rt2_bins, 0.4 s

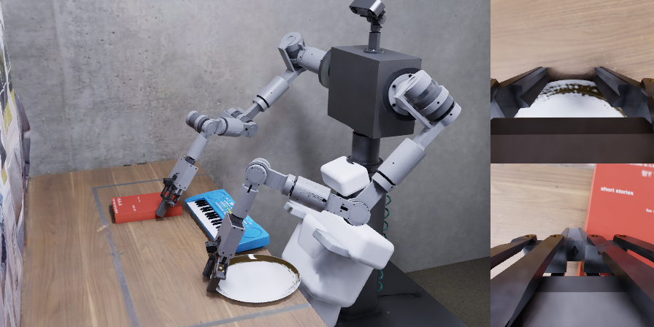R 684 -137 33, 56 8 -82, 14 -99 0, 0. L 651 339 15, 39 -7 -92, -16 -99 1, 67. Camera 1032 1670 878, -33 -88 -34, -94 35 0

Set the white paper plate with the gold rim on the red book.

0 128 127 128 128 128 128 255 104 132 139 129 124 128 24
